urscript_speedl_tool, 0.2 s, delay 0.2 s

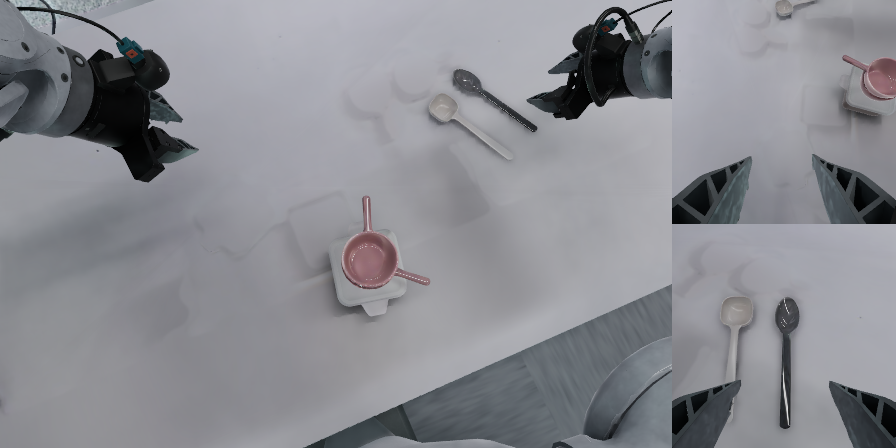R 307 712 425, -44 83 34, 62 1 79, 60. L -176 552 265, 39 90 20, 47 0 -88, 42. Camera 821, 0 96 28, 100 0 0

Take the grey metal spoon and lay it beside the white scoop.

halt
